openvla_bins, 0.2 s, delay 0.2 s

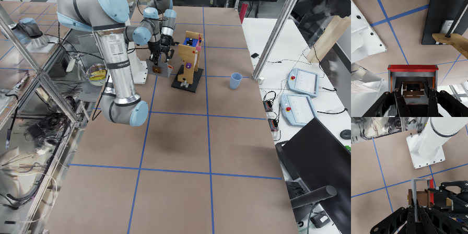R -122 -343 1149, 0 54 84, 32 -80 51, 7. L -95 -368 1225, -20 96 20, 95 24 -18, 60. Camera 1008, 0 -58 -82

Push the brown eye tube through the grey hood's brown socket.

128 128 128 128 128 128 0 127 131 126 128 128 128 59
